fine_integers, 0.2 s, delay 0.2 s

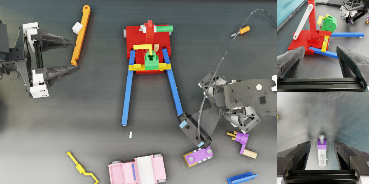R 44 -214 13, 17 -19 -97, 75 67 0, 38. L 105 146 156, 23 -96 -17, -97 -24 2, 50. Camera -149 -10 780, 27 2 -96, 3 -100 -1
4442,-21443,1344,11841,26469,-1559,3777,10471,14618,15555,15281,-11795,12699,5015

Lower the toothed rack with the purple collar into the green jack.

4487,-21440,1360,11964,26407,-1530,0,10475,14612,15558,15269,-11813,12683,5118
